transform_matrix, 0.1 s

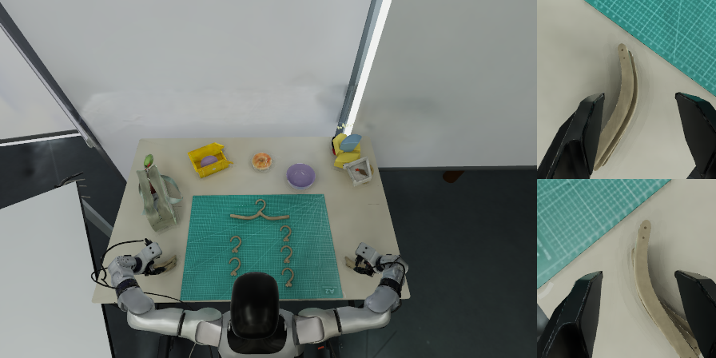R 236 -361 79, 29 44 -85, 81 -59 -2, 51. L 239 370 91, 30 -44 -84, -81 -59 1, 52. Camera -107 -23 1179, 55 -1 -84, -1 -100 0
right matrix: 0.511 0.808 0.294 0.236 0.678 -0.589 0.439 -0.361 0.528 -0.025 -0.849 0.079; gripper: 0.051
left matrix: 0.502 -0.810 0.305 0.239 -0.680 -0.587 -0.440 0.370 0.535 0.014 -0.845 0.091; gripper: 0.052

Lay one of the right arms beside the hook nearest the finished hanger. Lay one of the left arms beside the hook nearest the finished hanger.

right matrix: 0.486 0.804 0.343 0.237 0.655 -0.595 0.466 -0.364 0.578 -0.002 -0.816 0.087; gripper: 0.052
left matrix: 0.476 -0.810 0.343 0.241 -0.654 -0.587 -0.477 0.371 0.588 0.003 -0.809 0.096
